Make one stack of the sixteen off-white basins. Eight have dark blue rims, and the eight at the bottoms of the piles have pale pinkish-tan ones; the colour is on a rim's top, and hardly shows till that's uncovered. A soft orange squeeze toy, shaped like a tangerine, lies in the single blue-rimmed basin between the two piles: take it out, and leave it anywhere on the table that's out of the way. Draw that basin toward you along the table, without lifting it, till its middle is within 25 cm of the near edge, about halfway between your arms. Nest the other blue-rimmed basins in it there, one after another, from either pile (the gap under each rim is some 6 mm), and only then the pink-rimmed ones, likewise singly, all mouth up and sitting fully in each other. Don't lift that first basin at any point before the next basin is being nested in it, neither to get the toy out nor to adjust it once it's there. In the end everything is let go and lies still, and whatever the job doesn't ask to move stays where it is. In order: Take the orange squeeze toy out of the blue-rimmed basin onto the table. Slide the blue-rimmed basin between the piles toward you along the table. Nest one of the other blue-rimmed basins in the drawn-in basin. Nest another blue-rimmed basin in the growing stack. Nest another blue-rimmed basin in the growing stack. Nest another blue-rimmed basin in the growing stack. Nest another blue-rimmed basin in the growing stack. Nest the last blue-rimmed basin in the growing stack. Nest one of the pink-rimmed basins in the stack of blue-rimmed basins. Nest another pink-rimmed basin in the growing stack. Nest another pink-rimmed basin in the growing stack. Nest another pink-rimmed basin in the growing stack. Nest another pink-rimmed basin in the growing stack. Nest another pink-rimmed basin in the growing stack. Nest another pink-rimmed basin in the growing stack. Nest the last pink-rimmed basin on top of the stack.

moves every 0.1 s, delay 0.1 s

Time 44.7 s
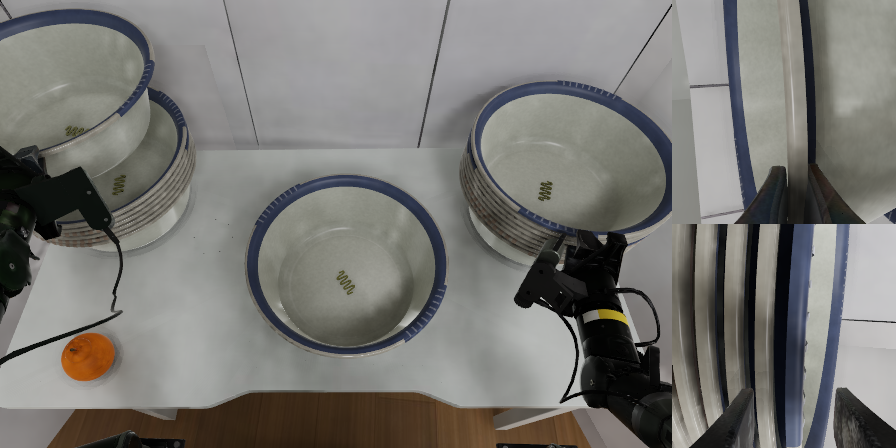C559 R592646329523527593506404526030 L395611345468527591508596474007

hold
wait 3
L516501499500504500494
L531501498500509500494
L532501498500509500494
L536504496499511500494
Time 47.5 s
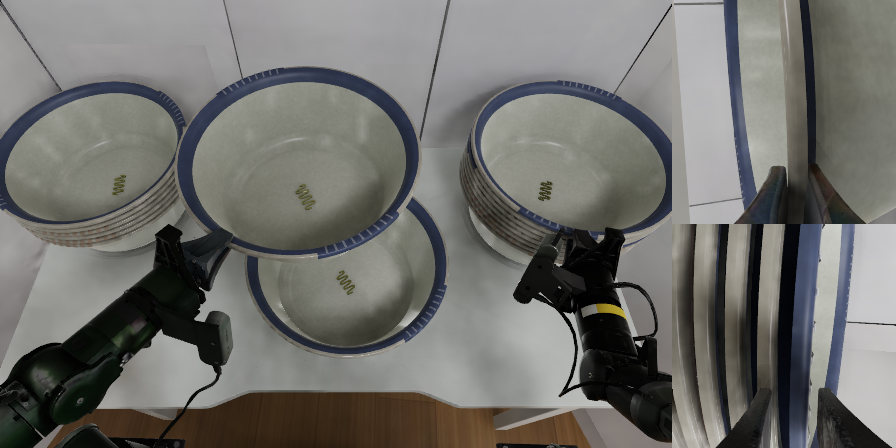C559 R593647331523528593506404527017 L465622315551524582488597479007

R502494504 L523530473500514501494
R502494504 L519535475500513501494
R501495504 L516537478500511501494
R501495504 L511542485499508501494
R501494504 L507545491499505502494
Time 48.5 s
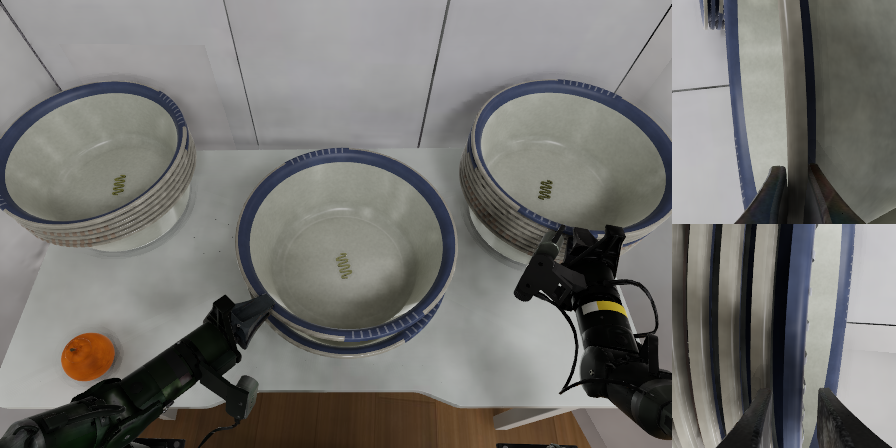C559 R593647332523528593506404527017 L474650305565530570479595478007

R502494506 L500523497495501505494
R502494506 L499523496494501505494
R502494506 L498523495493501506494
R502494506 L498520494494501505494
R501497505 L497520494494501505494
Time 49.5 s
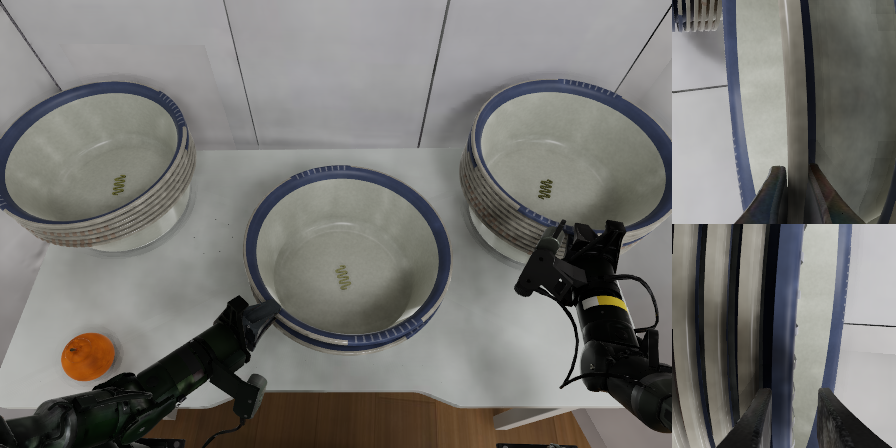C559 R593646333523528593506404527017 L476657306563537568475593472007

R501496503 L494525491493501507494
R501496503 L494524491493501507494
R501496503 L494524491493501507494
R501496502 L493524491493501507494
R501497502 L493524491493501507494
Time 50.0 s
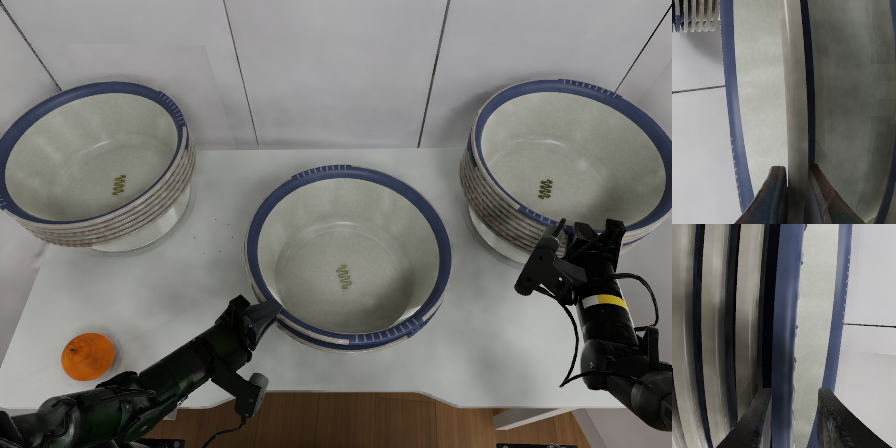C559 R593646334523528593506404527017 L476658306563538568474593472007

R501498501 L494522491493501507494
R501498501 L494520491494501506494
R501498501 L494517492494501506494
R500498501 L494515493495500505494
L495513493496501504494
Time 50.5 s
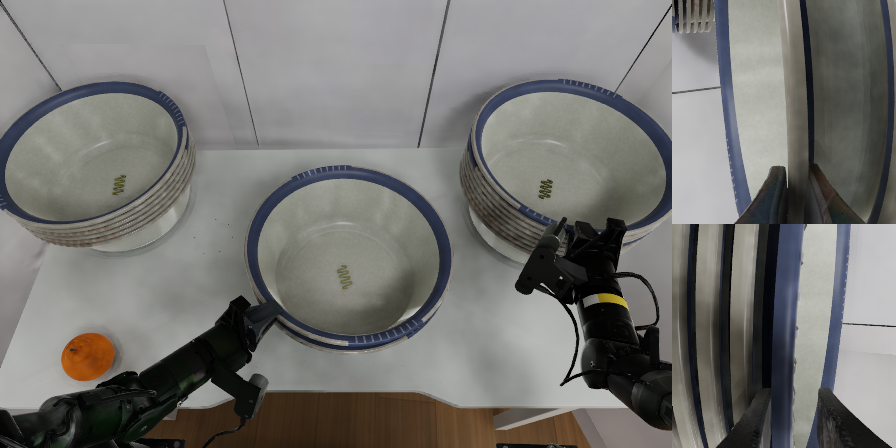C559 R594645334523527593506404527017 L476659305563540567473592471008

L496509496497500503494
L498505498
L500502499
hold
hold
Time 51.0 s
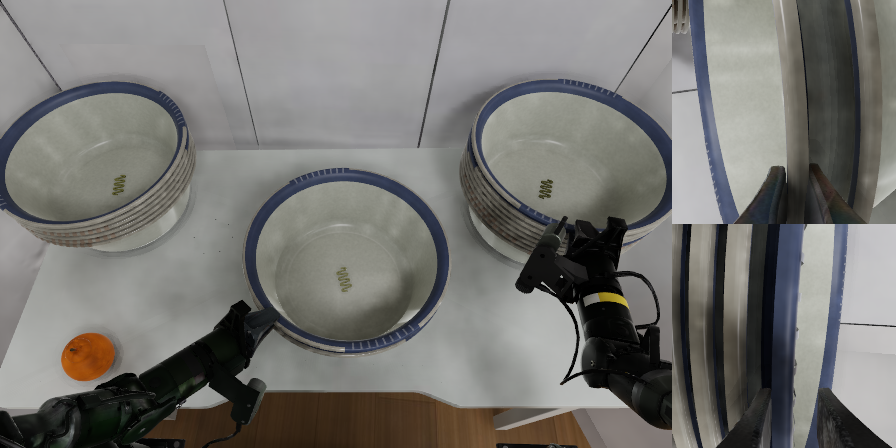C559 R594645334523527593506404526017 L474662304562544565470590467008

L501498501
L501498501
L501498501
hold
hold
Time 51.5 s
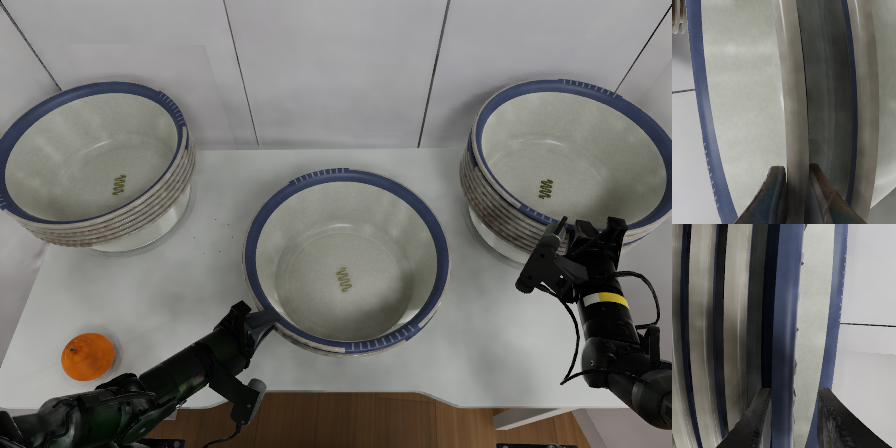C559 R594645334523527593506404526017 L474662304561544565470590467008

L500499501501500500514
L500500500501500500513
L500498500501500499509
L501492502502499497500
L492487496500498498511
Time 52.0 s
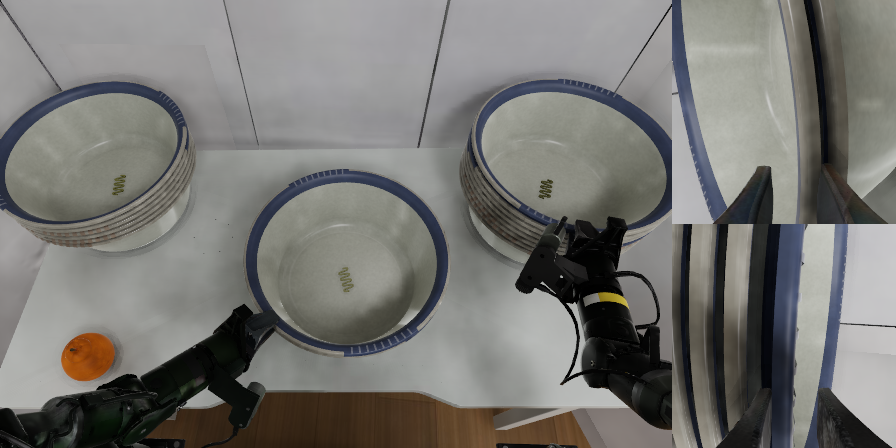C559 R594645334523527593506404527017 L474665303560548564466588466019

L483482489498498500511
L476483503499491499505
L473484520502485497500
L482483523505487495500
L481481528507486494500
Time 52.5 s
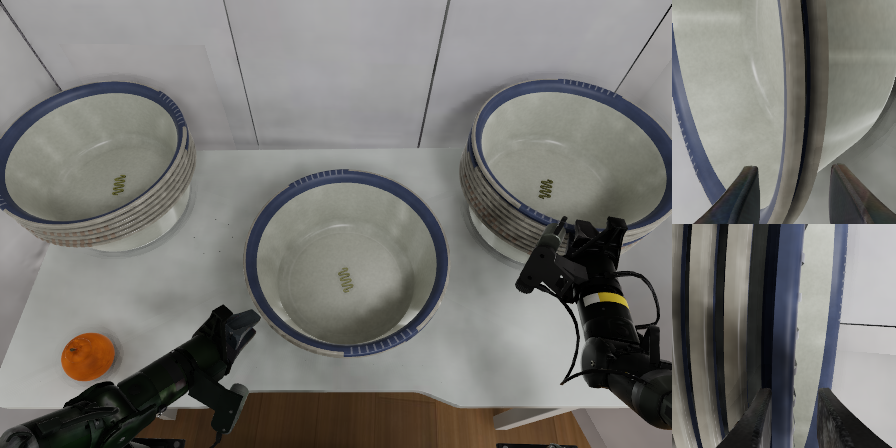C559 R594645334523527593506404527017 L465663302553552567467585460029

L477480532508484494500
L477479532508484494500
L475478532509484494500
L471478533510483494500
L473477531510484494500
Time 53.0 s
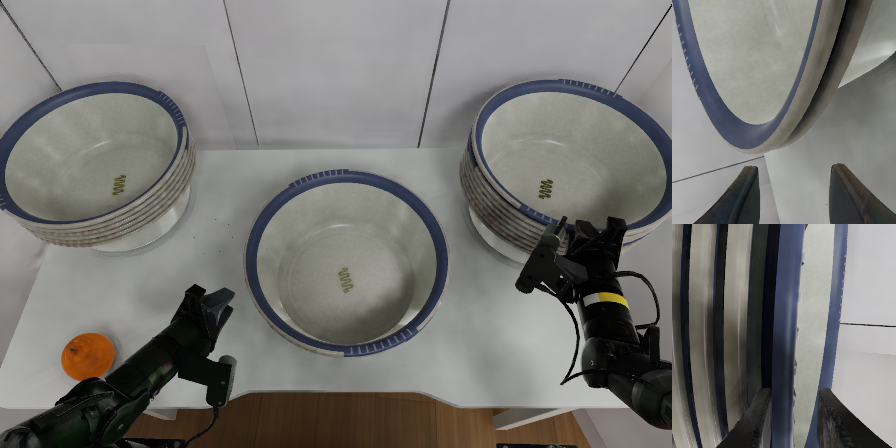C559 R594645334523527593506404526017 L454661311538548579478588457029

L471477529511484495500
L468477529511483496500
L470478527510485496500
L466478525510484496500
L463477525511483496500
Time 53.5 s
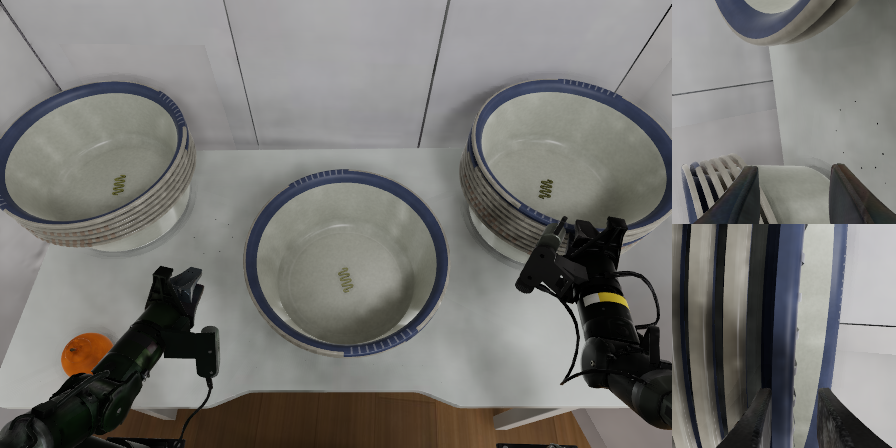C559 R594645334523527593506404526017 L440659319519543588489590458029

L470478521511486497500
L468478520511486498500
L462478519511485499500
L465478518511486499500
R500500500500500500484 L464477516512486499500
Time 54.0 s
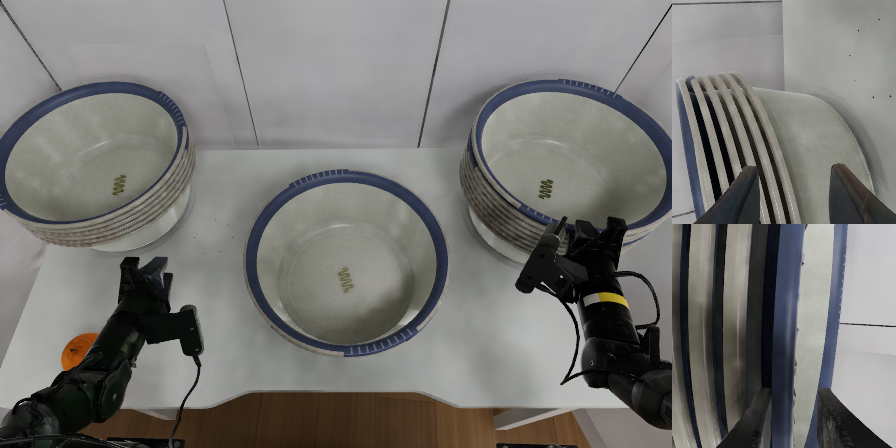C559 R594645334523527593506404526017 L426659324500540591498591460029

R500500500500500500484 L461477515512485500500
R500499500501500500494 L464478513511486500500
R500499500501500500494 L462478511511486500500
R500498500501500500494 L458478509511485501500
R501498501 L461479508511486501500
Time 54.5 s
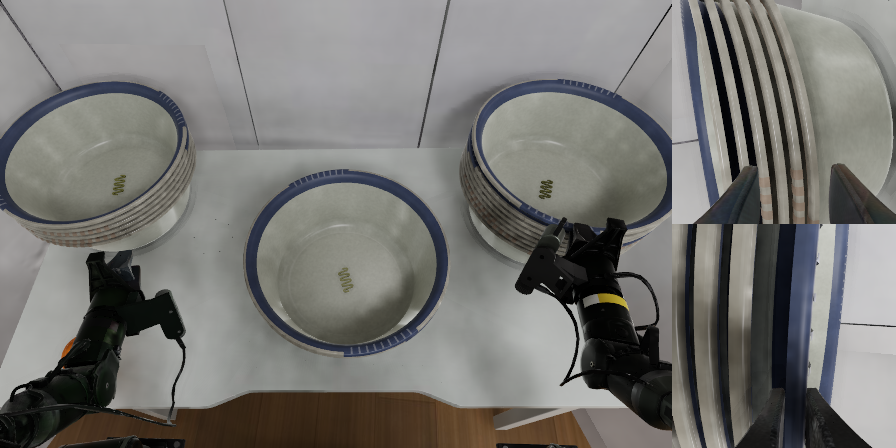C559 R594645334523527593506404527007 L411657326482536592505593464029

R501488500 L467479516511490501500
R500478500502501500494 L470479525510492501500
R500465499503500499494 L478479526510495501500
R500453500505500499494 L487480523509498501500
R500450501506500498494 L492482518508499501500
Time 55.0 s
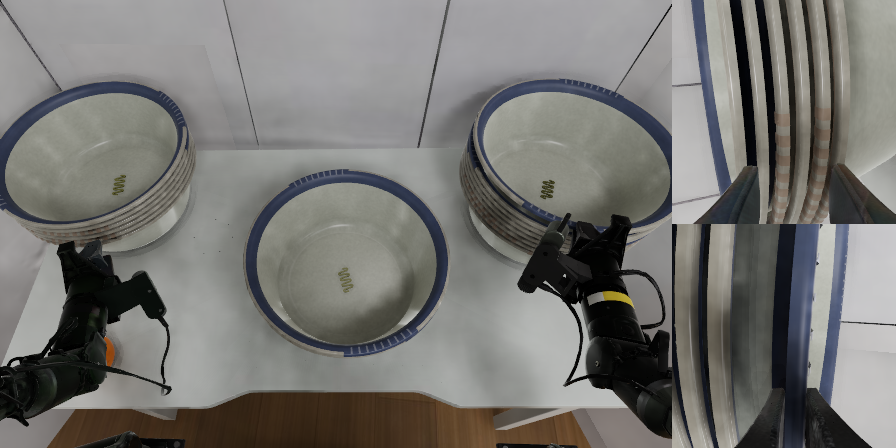C559 R593642333523529593507404528007 L400656331470533589509594468029

R500444502507500498494 L494482517508499501500
R501441502506500498494 L495482516508500501500
R501442501506500498494 L495482515508500501500
R501454500506500498494 L495482512508499501500
R500459500505500498494 L496482511508500501500
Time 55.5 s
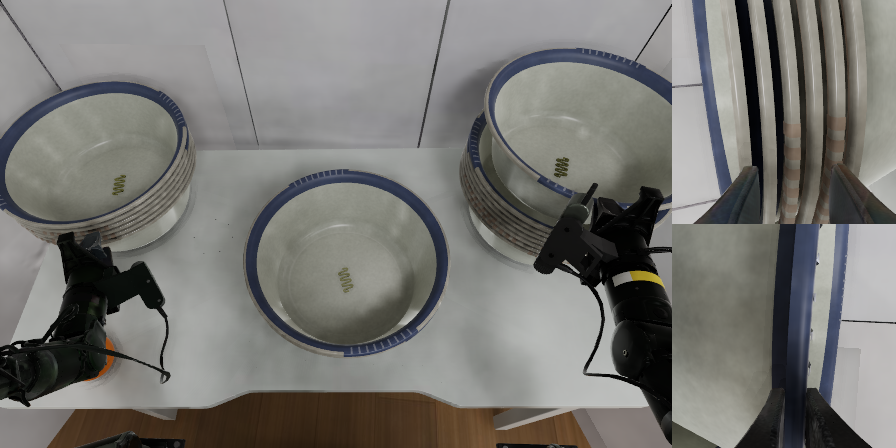C559 R593626334524527593507404526007 L398656334470533589509594468029

R500462500504500498494 L497482510508500501500
R501461499504500498494 L496481510508500501500
R501462499505500498494 L496481510508500501500
R501464499506500498494 L497482510508500501500
R501467499506500498494 L497482509507500501500
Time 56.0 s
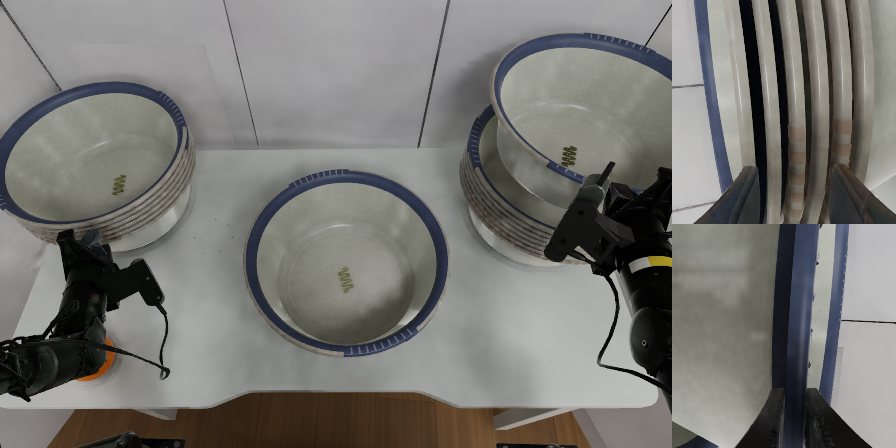C559 R593618334524528593508404527007 L398656336470532590509595469029

R501469499506500497494 L497482509507500501500
R500470498506500497494 L497482509507499501500
R500470498506500497494 L497483508507500501500
R500472498506500498494 L498486506506500501500
R501475499506500498494 L498489506505500500500
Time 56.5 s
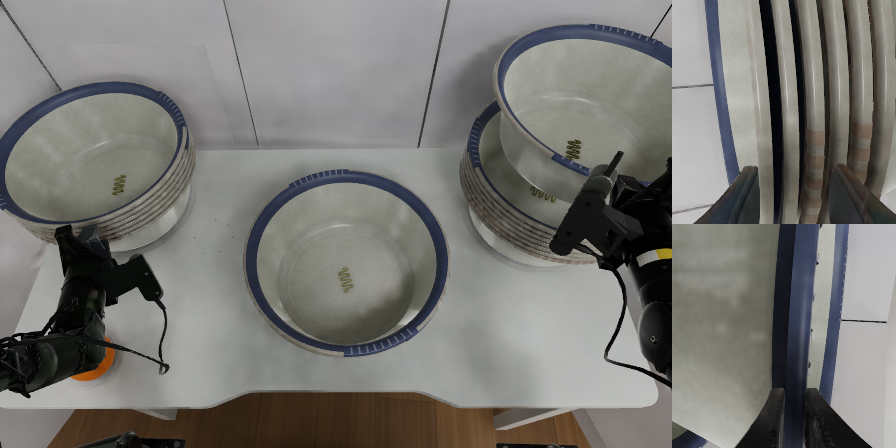C559 R593615334524528593507404527007 L397654337469530590508596472029

R501477498506500498494 L498494505
R501478498506500498494 L499497504
R501478498505500497494 L500500502
R500477498506500497494
R500481499505500498494
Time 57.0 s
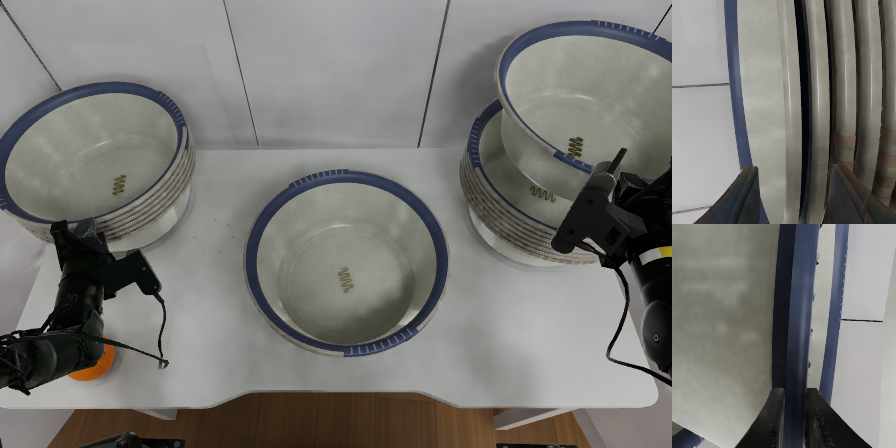C559 R593613334524527593507404526007 L397652339469526591508596475029

R500487499504500499494
R501494500
R501497500
R501498500
hold
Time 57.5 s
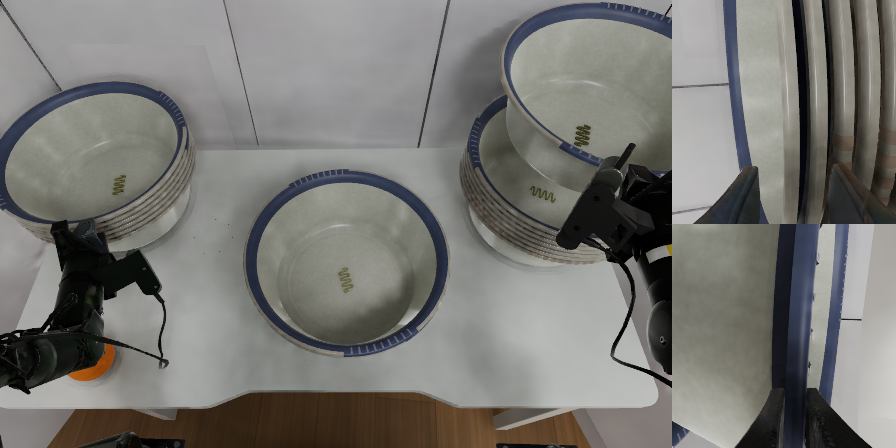C559 R593609334524523594506403522007 L397652339469526591508596475029

hold
hold
hold
hold
hold
R484501499499495500494 L500500501500500500490
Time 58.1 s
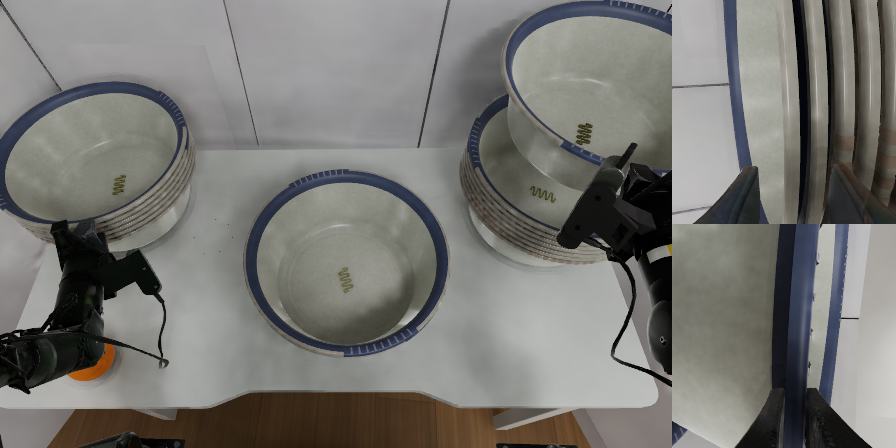C559 R594609334524522594506403522007 L397652339469526591508596475029

R469501497499490500494 L500500502500500500490
R465502497498489500494 L500500502500500500495
R461506494497487500494 L499500502
R459510492496487501494 L499500502
R456512490495485500494
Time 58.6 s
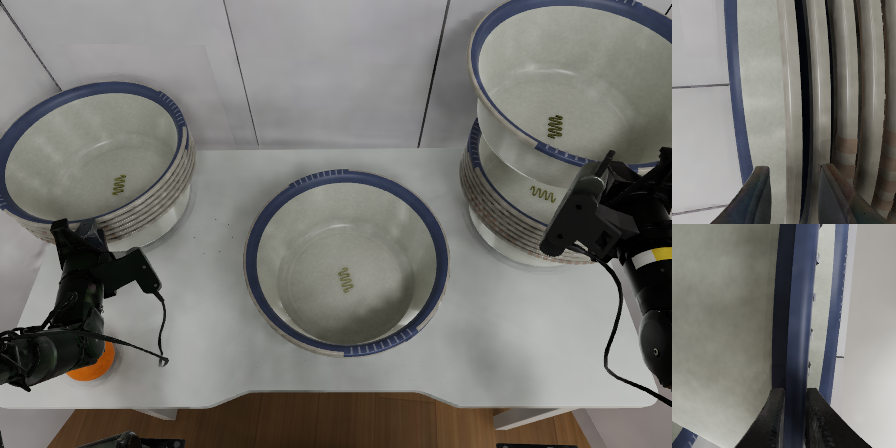C559 R582606333512520597503402520007 L397652339469526591508597475020

R467512492495489500494 L500500501
R467514489495488500494 L500500501
R464515487495487500494 L500501502
R458516484495485500494 L499501502
R470514488496489500494
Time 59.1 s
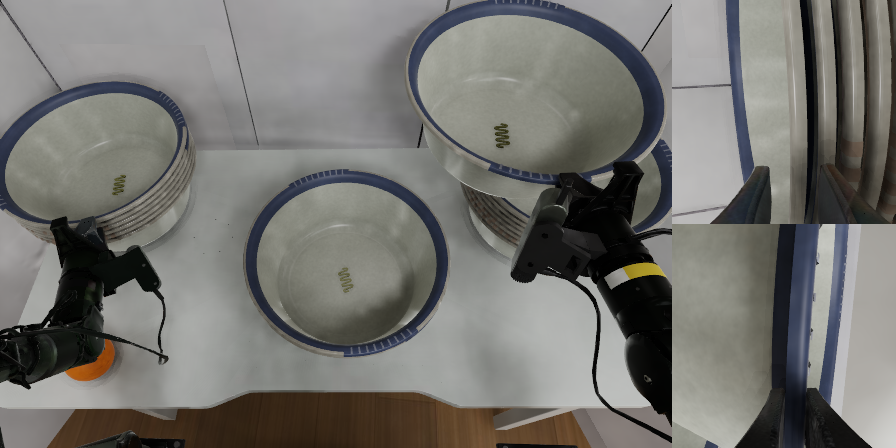C559 R567607328495521598498402521007 L396652340469526592508597475020

R471516486496488500494 L500500502
R467517483496487500494 L500501502
R461519480496484499494 L499501502
R472517486495489500494 L499502501
R474519484496489499494 L500502501
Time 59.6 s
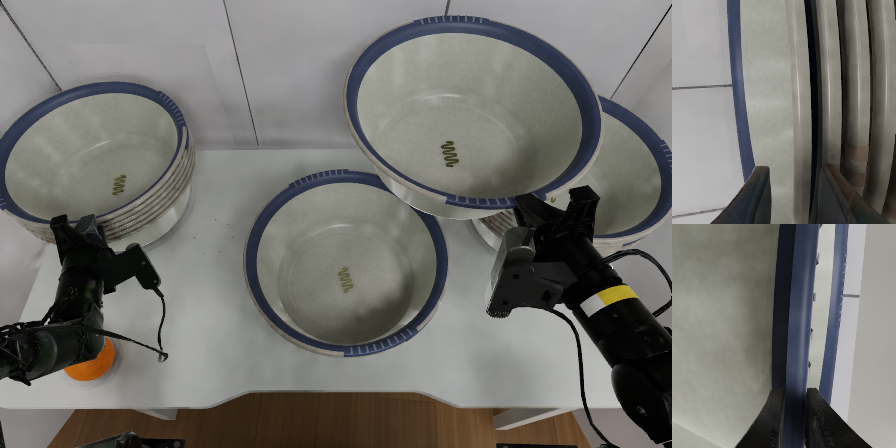C559 R553609322477522595494402521007 L396652341469526592508597476020

R471522481496487499494 L500501502
R465525476496484499494 L500500503
R464526475497483499494 L499501503
R466526474498484500494 L499502502
R468526474498484500494 L499503502
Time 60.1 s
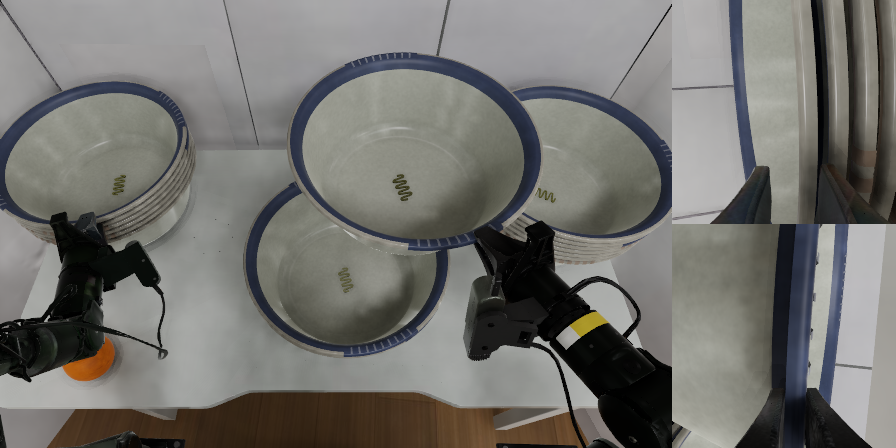C559 R541616313459525588488403522007 L396651342469525592508597476020

R478520481499489500494 L500502501
R481524483499490500494 L500502501
R482530482499490500494
R480536479498488499494
R485529483498491499494
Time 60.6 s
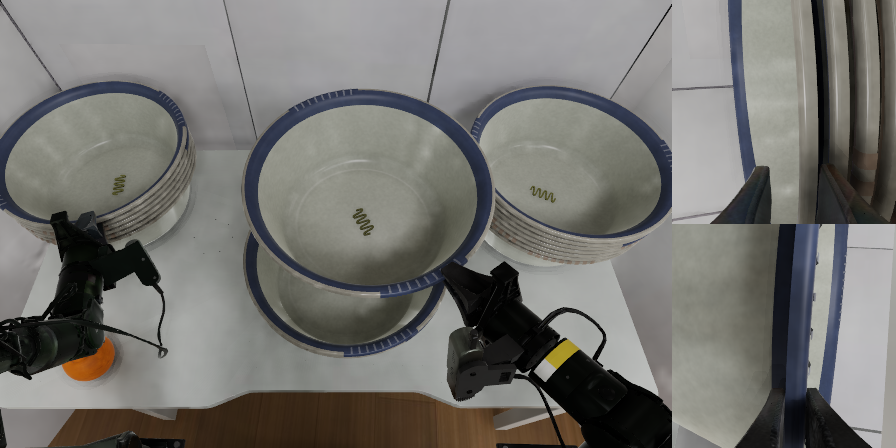C559 R532625305445525580485403520007 L396651343469525592508597476020

R491533490498494499494 L500501501
R495539495498497499494
R496546497498498499494 L500501501
R497539497497498498494
R497540499494499495494 L500500500
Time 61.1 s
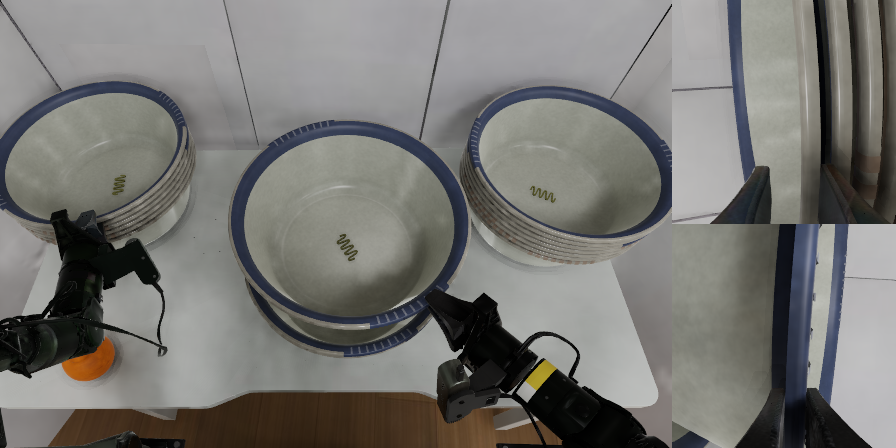C559 R529637301439524576485403518007 L396651343469526592508597476020

R497542501491499493494 L500499500
R497540501491499492494
R499538499490500492494 L500499500
R501537498490500492494 L500498500
R502531497492500493494 L500498500
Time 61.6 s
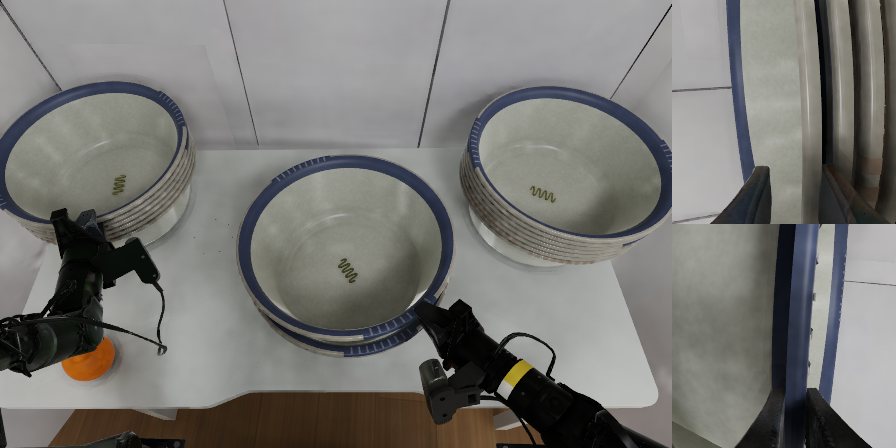C559 R528650302441536573477407527007 L396651343469526591509596475020

R503527497492500494494 L500498501
R503525495492500494494 L500498501
R504527494491500493494 L500498501
R505530493491500492494 L499498501
R505531493490500492494 L499498501
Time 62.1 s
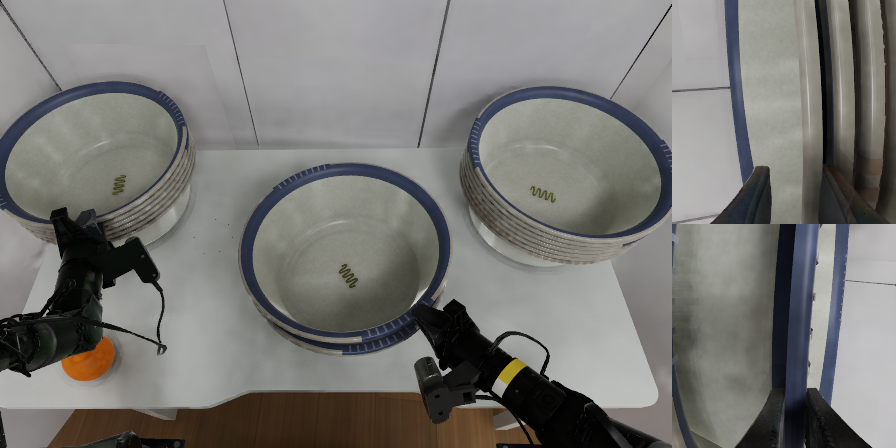C559 R527653303442538572476407529007 L395651344469527591509596475020

R505528493491500492494 L500498501
R506527493492500492494 L499498502
R506526493492500493494 L499498503
R506526493492500493494 L499499504
R506526493492500493494 L498499505
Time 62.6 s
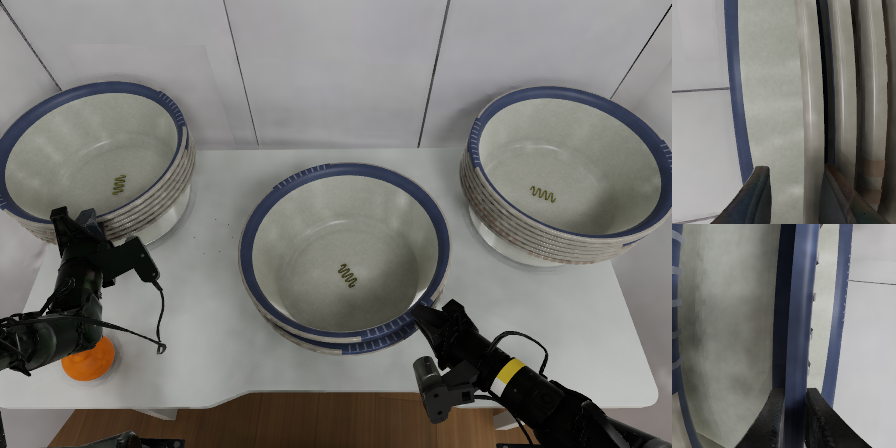C559 R527654303442538572476408530007 L395651344469527591509596474020

R506526492492500493494 L498498504
R506524493492500493494 L499498503
R506522493493500493494 L499498503
R505519493494499494494 L499498503
R504515494496499495494 L499498502
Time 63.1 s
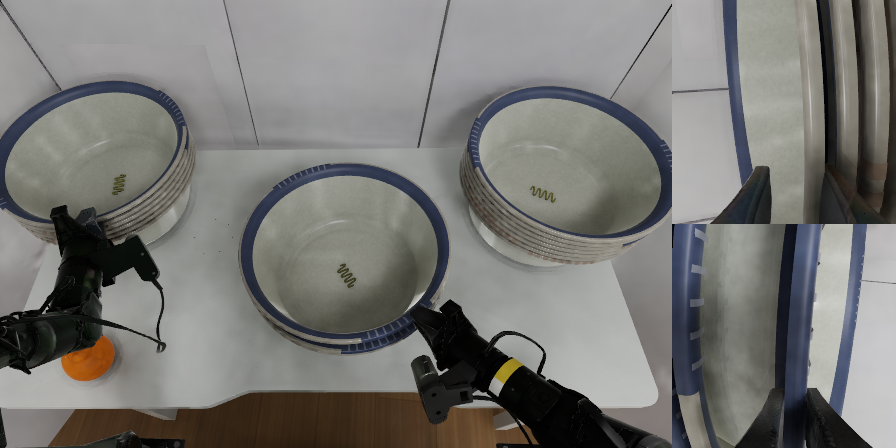C559 R527656302443542571474409533008 L395651344469527591509596474020

R504511496497500497494 L499498502
R503508496498499497494 L499498501
R503506497 L499498501
R502505497
R501503498
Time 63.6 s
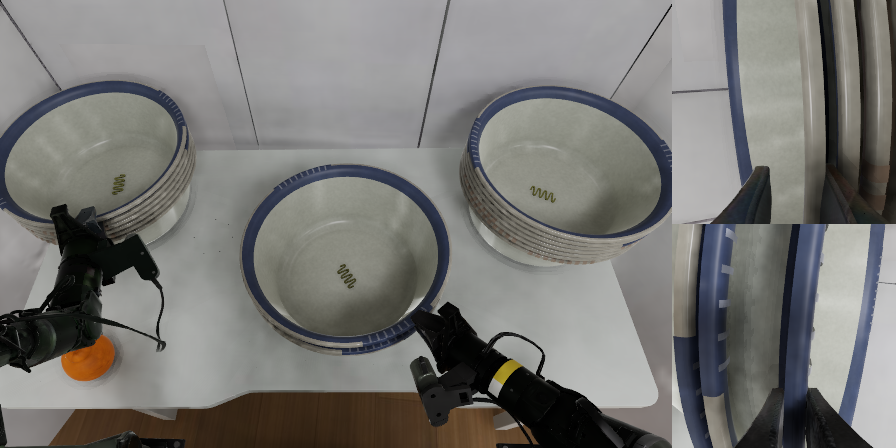C559 R528658302444545569471411535008 L395651345469527591509596474020

hold
hold
hold
hold
hold
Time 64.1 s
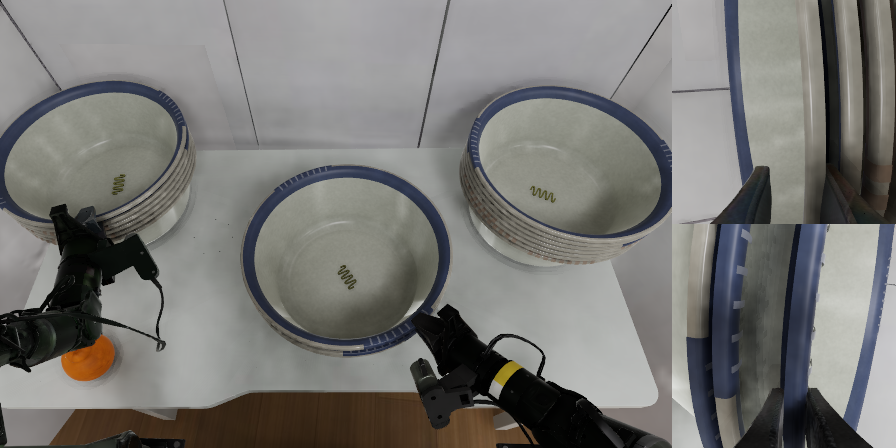C559 R528659301444547569470411536008 L395651345469527591509596474020

hold
hold
R500499500500501501514
R500499500500501501514
R500497501501500501510
R496487505504501504500
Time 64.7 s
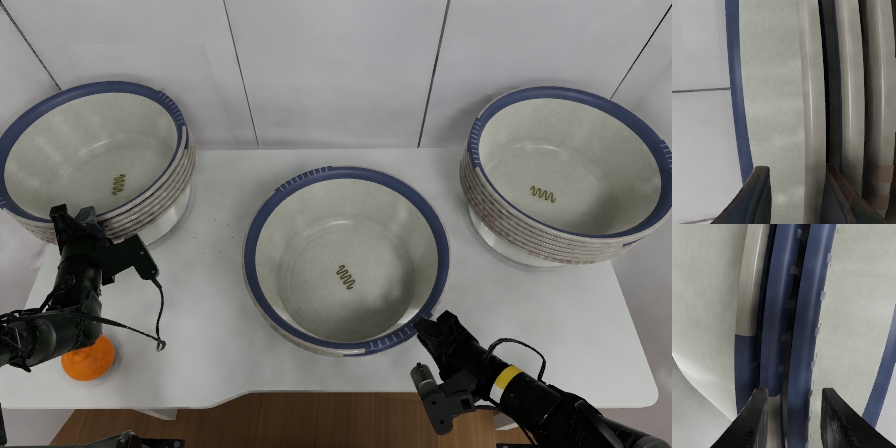C559 R530664299446552566466415539020 L395651345469527591509596475020

R504480498503502504510
R513475491502502503510
R523479502501509502505
R529485516502515502500
R520487518503512502500
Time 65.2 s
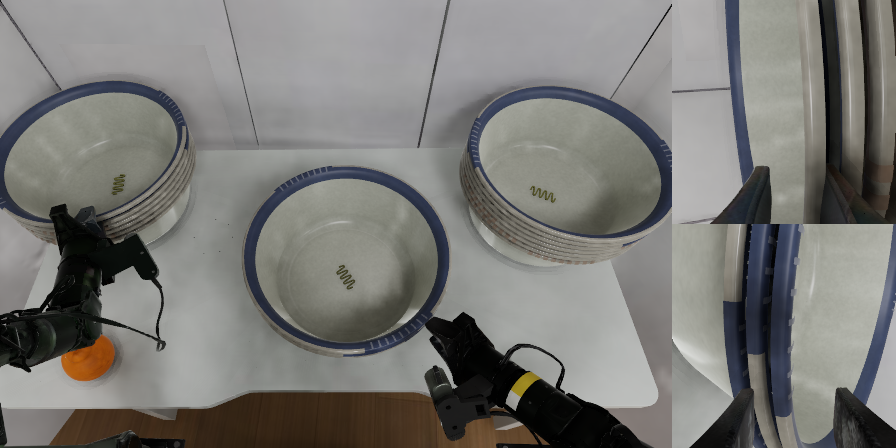C559 R536659299451551571470414541030 L395651345469527591509596475020

R522485521505513503500
R527484525506516504500
R526484524506515504500
R528482524507515504500
R532482525507517504500
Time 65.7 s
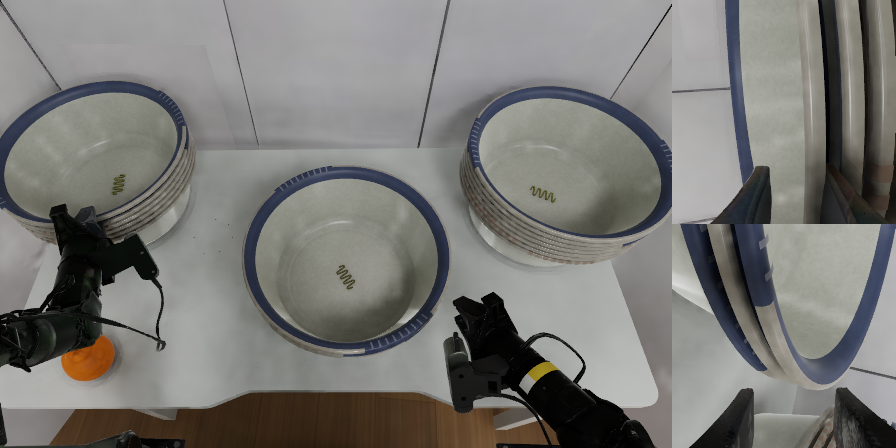C559 R546657306464548580480412543030 L395651345469527591509596475020

R528482522507514503500
R530483520507515502500
R534484519507516502500
R528486516507513501500
R532486514507514502500
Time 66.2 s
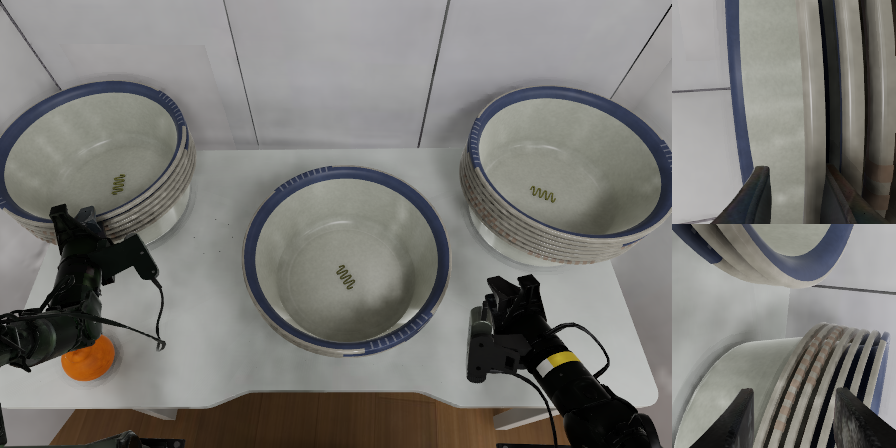C559 R559654313482542589491409541030 L395651345469527591509596475020

R537486514507516501500
R530488511506513501500
R531489508506513500500 L500500500500500500480
R537488506506515500500 L500500500500500500480
R532490505506513500500 L500500500500500500494
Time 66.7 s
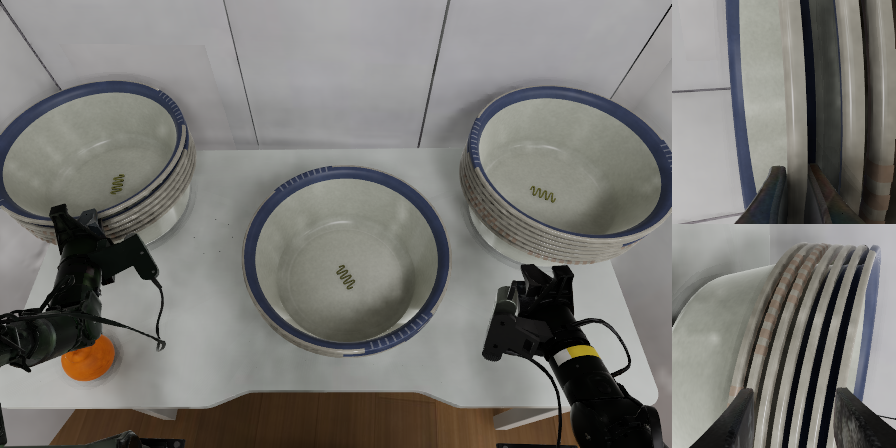C559 R574651317502537593500407537030 L395651345469527591509596475007

R534491503506514500500 L500499500500500500494
R538491501506515500500 L500499500500500500494
R532492500505513500500
R526493509507510499500 L501489500
R521494518509507498500 L501479499
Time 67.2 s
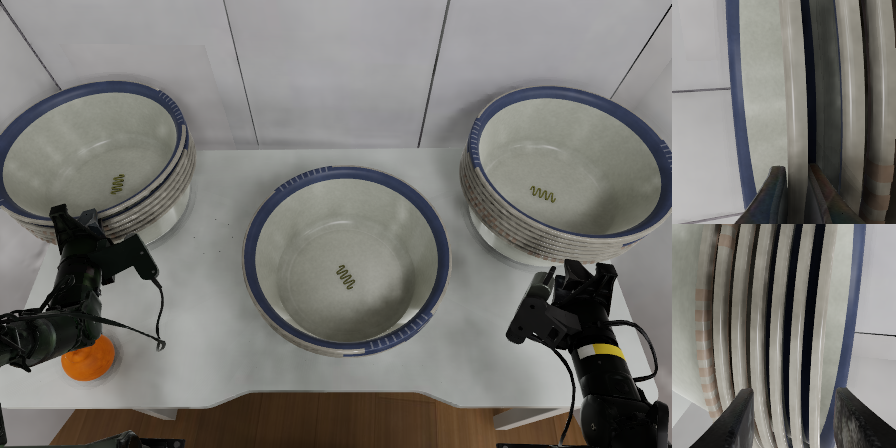C559 R586649318518533593506405532030 L395651345469527591509596474007

R517493519509505498500 L501467499501500501494
R512490516507503499500 L501456499503500501494
R507491513505501499500 L501454500504500502494
R505490512504500500500 L500451501505500502494
R503491512504500500500 L500449501504500502494
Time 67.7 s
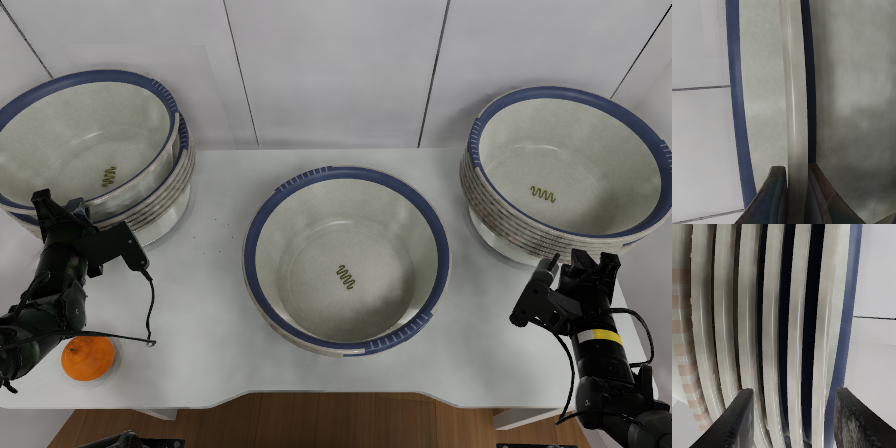C559 R591651324523530593506404529030 L395640344469528591509596473007

R502491511504500500500 L500450500504500501494
R502491509504500499500 L501462500503500501494
R502490508504500499500 L501467501503500501494
R502491507503500499500 L501469501503500502494
R502491507503500499500 L501469501503500501494
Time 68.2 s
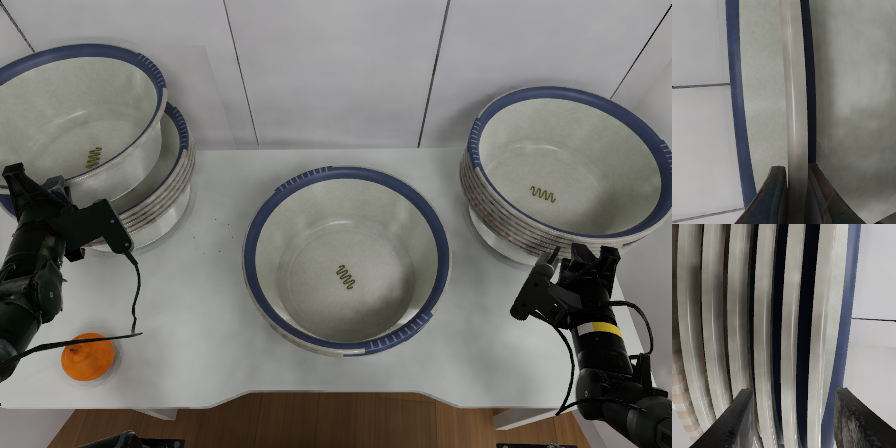C559 R592651326523529593507404528030 L394626344468528590508596473007

R501492506503500499500 L502469501504500501494
R501492506 L502472501504501501494
R501492505 L502475501504501501494
R501492505503500500500 L502477501504501501494
R501492505 L502478501504501502494
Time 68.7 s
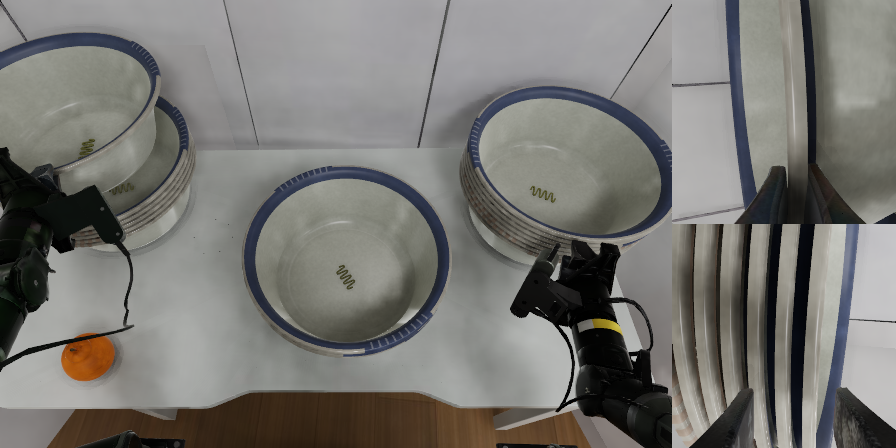C559 R592651327523529593506404528030 L394621344468529590509596473007

R501492505503500500500 L502477501504500502494
R501494504 L501480500505500501494
R501496504 L501482500505500502494
R501498504 L502484501505500501494
R501498503 L502485501504501501494
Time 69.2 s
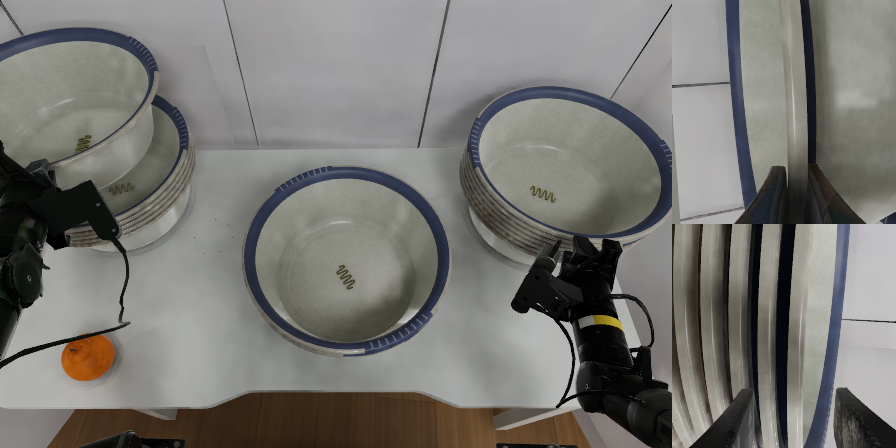C559 R592649328523527593506404526030 L394618344468529590508596473007

R501499502 L502485501504501501494
L502486501505501501494
L502488501504501501494
L502491501503500501494
L501494501
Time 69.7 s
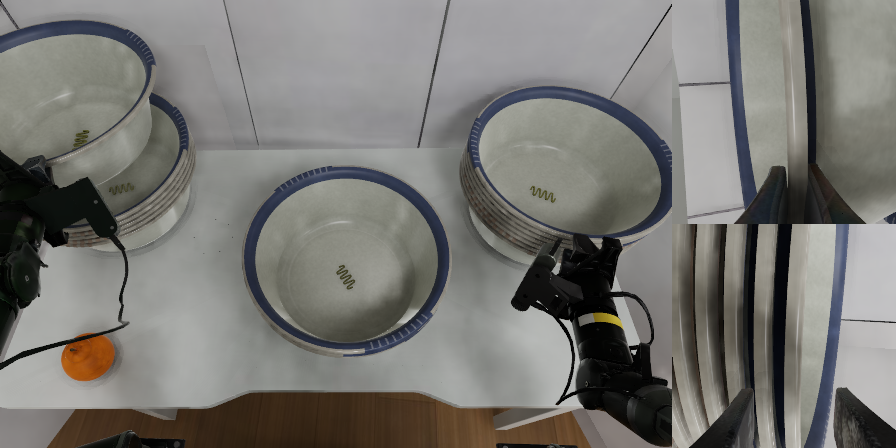C559 R592649329523527593506404526030 L394616344468527591508596475007

L501496501
hold
hold
hold
hold
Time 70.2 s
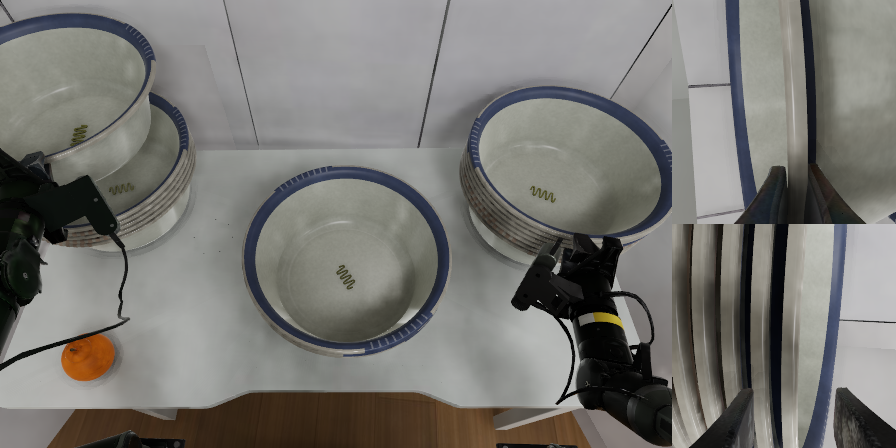C559 R592649329523527594506404526030 L395615345468525591508597476007

hold
hold
hold
hold
R500500501500500500489 L515501499500505500494
